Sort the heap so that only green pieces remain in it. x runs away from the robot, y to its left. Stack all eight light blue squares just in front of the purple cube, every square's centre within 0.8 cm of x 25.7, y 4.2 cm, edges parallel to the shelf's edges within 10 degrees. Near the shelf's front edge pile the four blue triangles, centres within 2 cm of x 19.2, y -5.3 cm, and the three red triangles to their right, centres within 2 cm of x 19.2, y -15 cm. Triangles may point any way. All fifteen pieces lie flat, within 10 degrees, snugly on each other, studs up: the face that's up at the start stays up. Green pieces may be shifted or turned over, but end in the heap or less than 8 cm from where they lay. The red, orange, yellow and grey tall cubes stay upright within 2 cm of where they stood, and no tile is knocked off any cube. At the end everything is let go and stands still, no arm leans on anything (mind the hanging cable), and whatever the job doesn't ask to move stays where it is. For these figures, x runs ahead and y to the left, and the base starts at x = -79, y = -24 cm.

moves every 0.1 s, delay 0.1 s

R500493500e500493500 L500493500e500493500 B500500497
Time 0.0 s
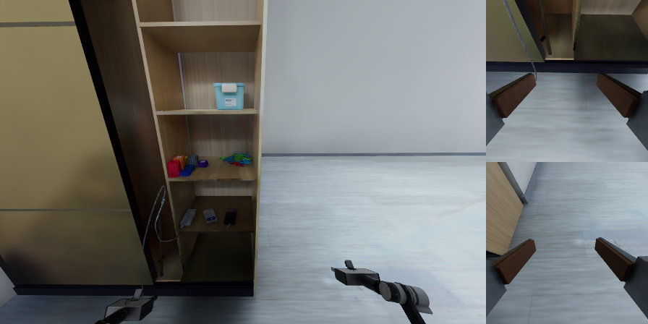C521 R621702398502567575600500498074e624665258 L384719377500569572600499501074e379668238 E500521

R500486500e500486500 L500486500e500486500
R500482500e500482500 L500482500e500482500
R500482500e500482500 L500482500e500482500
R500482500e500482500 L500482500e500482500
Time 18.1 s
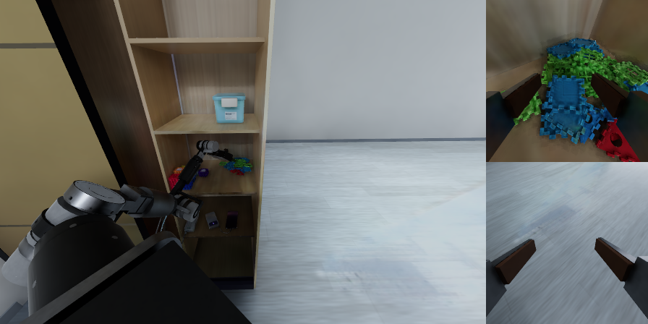C529 R695701280549567556575500434074e606664171 L479636507551563559580490441061e421626389 E540529

L500504499500504500495
L500504500
L500504500
L500504499
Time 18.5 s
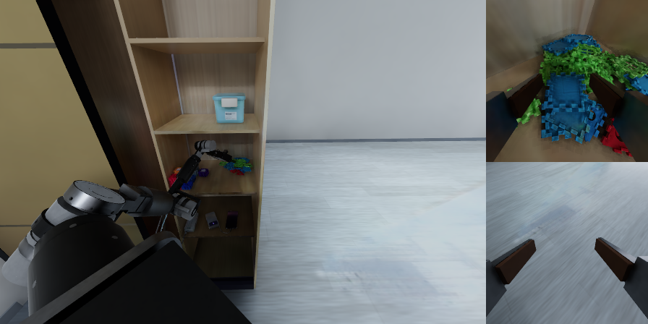C529 R695701280549567556575500434074e606664171 L479638506554563556577490437056e419625390 E540529

L500503500
hold
L500501500
L500500499500501500472
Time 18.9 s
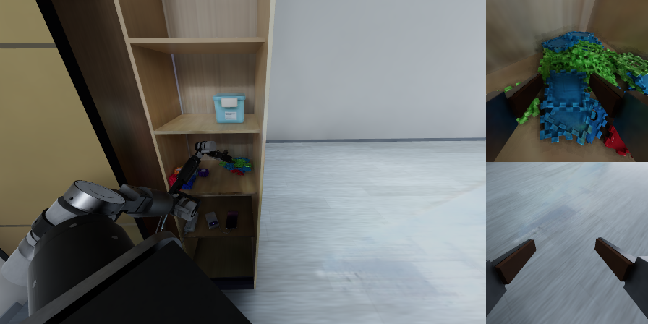C529 R695701280549567556575500434074e606664171 L479639506554563556577490437056e419625390 E540529

L500500499500501500473
L499500500500500500484
L500500500500500500484
L500500500500500500484
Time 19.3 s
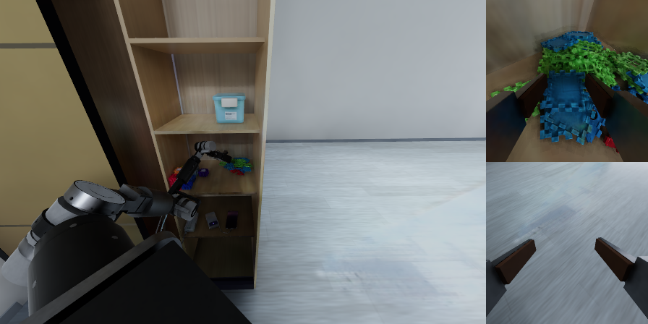C529 R695701280549567556575500434074e606664171 L479639506554563555576490436046e419625390 E540529

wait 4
L500496500
L500493500
L500492500
L500493500
L497490494500497500490
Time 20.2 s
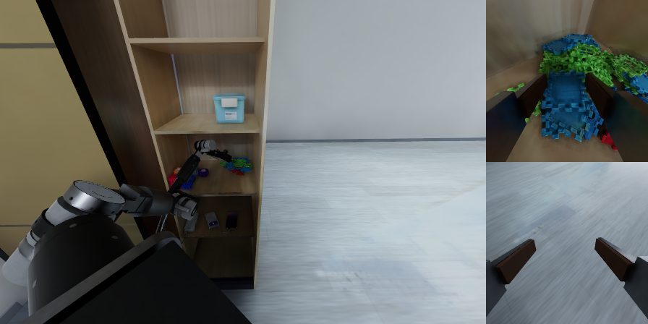C529 R695701280549567556575500434074e606664171 L479637506554563555576490436046e419625390 E540529

L493486488500494501490
L488491477500489502490
L483497468500485502490
L484500468500487502490
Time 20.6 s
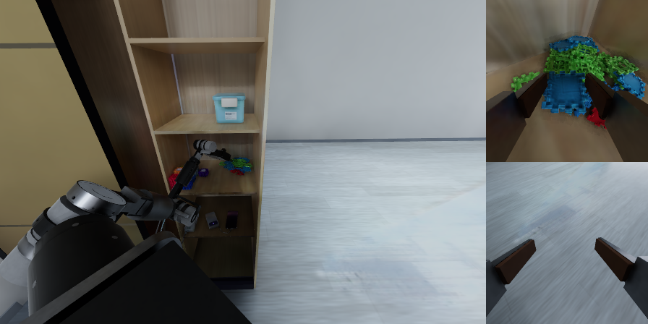C529 R695701280549567556575500434074e606664171 L475633498545564562585492447046e419630385 E540529

L487500473499489502490
L491500482499492502490
L496500490500495501490
L498500495
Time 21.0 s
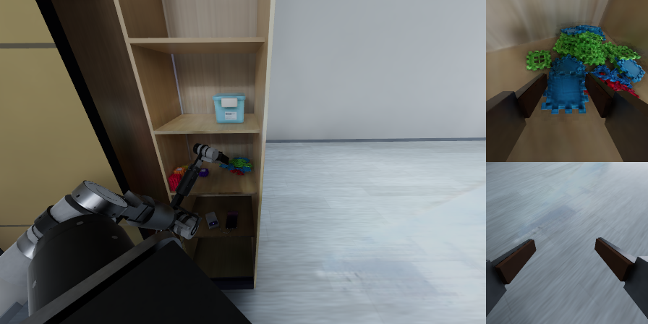C529 R695701280549567556575500434074e606664171 L469633489533566567592494461046e421638378 E540529

hold
hold
hold
L497500494500498500490
L494502488500495501490
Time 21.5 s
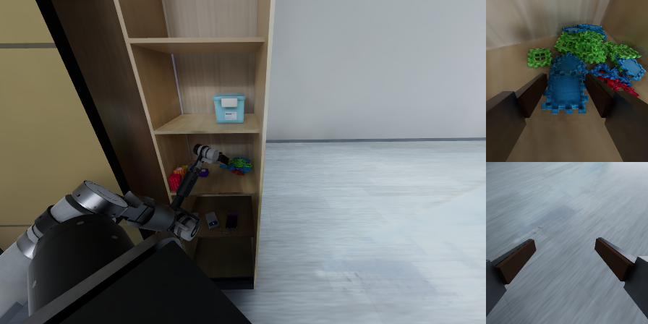C529 R695701280549567556575500434074e606664171 L469633487532566568592494462046e422640376 E540529

L487506476499489503490
L480509464499483504490
L479510459499481503490
L478511456498481503490
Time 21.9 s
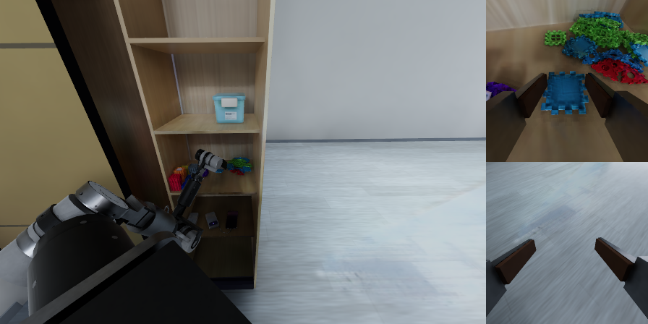C529 R695701280549567556575500434074e606664171 L461636475514568572598498483046e425646369 E540529

L470510465499486503490
L463507477500491502490
L459504489500497501490
L459502499501502500490e479506490
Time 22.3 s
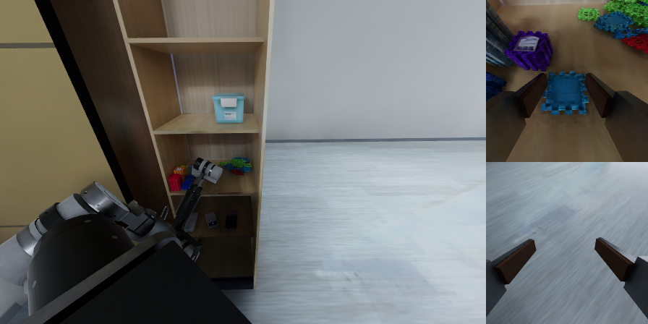C529 R695701279549567556575500434074e606664171 L447639462498569572600502501046e425652359 E540529

L470501501e489504492
L483501500500501500490
L492503501
L498506500
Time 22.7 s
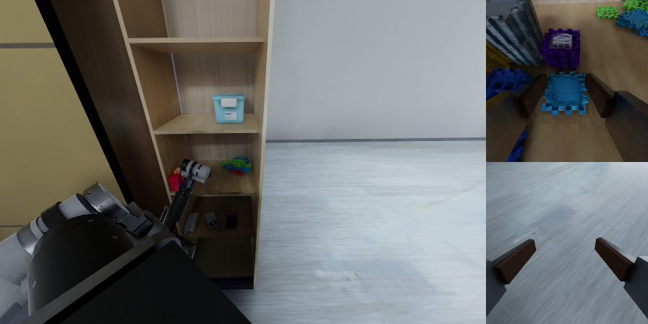C529 R695701280549567556575500434074e606664171 L436640462500568573600501499046e419654357 E540529

L500506500e508503492
L500504500e510502493
hold
hold
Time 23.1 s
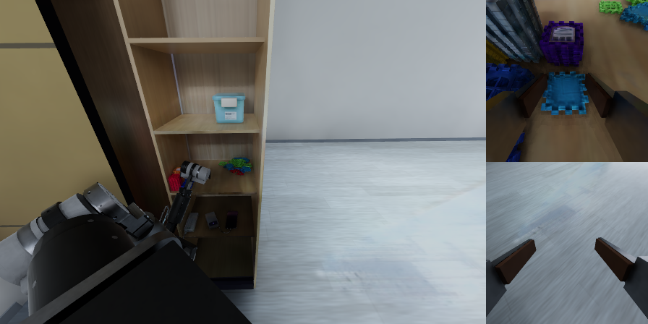C529 R695701280549567556575500434074e606664171 L436643462500568573600502499046e421655355 E540529

hold
hold
L500499500500500500514
L500499500500500500505
hold
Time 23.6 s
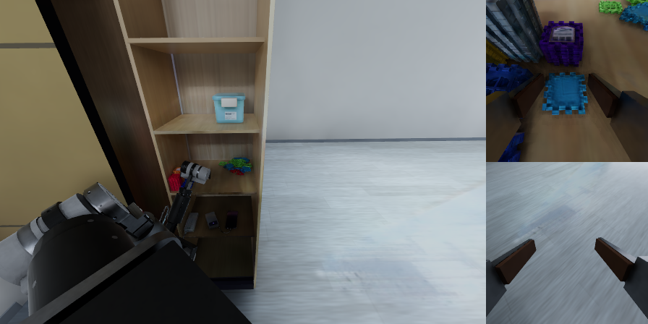C529 R695701280549567556575500434074e606664171 L436642462500568573600502499053e421655355 E540529

hold
hold
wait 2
L500496500
L500492500
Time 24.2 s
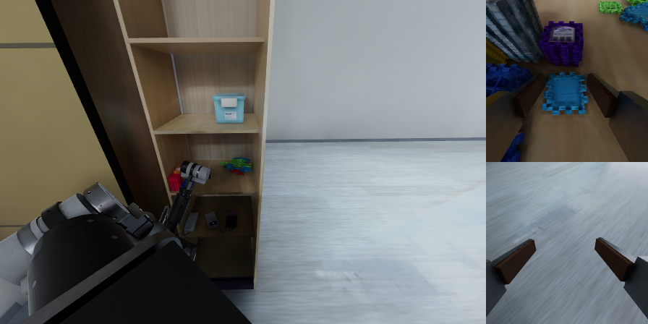C529 R695701280549567556575500434074e606664171 L436642462500568573600502499050e421655355 E540529

L501490500
L502490500
L523493500500499500500e528495503
L543495499499497500500e544493501
